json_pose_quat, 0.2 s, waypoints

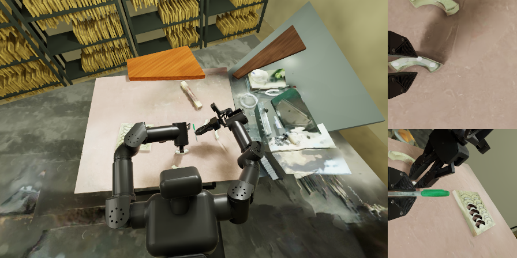R 524 -112 114, -19 88 -43, 85 -7 -52, 7. L 446 -2 43, -1 -1 -100, 100 4 -1, 23. Camera -128 -48 1300, 50 -3 -87, -8 -100 -1
{"right": {"position": [0.524, -0.112, 0.114], "rotation": [0.498, -0.705, -0.466, -0.192], "gripper": 0.007}, "left": {"position": [0.446, -0.002, 0.043], "rotation": [0.000, -0.694, -0.720, 0.004], "gripper": 0.023}}

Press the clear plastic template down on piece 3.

{"right": {"rotation": [0.499, -0.705, -0.467, -0.192], "gripper": 0.000}, "left": {"position": [0.448, -0.002, 0.045], "rotation": [-0.002, -0.693, -0.721, 0.002], "gripper": 0.024}}
